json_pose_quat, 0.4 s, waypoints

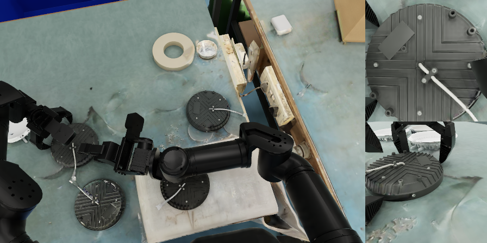R 449 291 30, 36 77 -53, -22 -48 -85, 63. L 554 388 -17, 2 2 -100, -68 73 0, 94. Camera 155 54 889, 36 -9 -93, -23 -97 0
{"right": {"position": [0.449, 0.291, 0.030], "rotation": [0.474, -0.853, 0.191, -0.107], "gripper": 0.063}, "left": {"position": [0.554, 0.388, -0.017], "rotation": [0.014, -0.367, 0.930, 0.007], "gripper": 0.094}}

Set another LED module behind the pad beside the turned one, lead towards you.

{"right": {"position": [0.445, 0.288, 0.033], "rotation": [0.475, -0.852, 0.190, -0.107], "gripper": 0.077}, "left": {"position": [0.558, 0.389, -0.013], "rotation": [0.016, -0.367, 0.930, 0.006]}}
